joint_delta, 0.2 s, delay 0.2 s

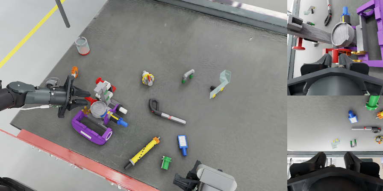R joints -19 52 -35 32 28 -40, 281 -326 179, 83 -3 -56, 4 100 0, 37. L joints 3 98 -54 -78 39 -7, 401 138 90, 51 -62 -59, -68 13 -72, 14. Camera 131 -195 760, 46 17 -87, 35 -94 0

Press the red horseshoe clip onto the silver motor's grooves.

R500500500500500500499 L500516512477496535486
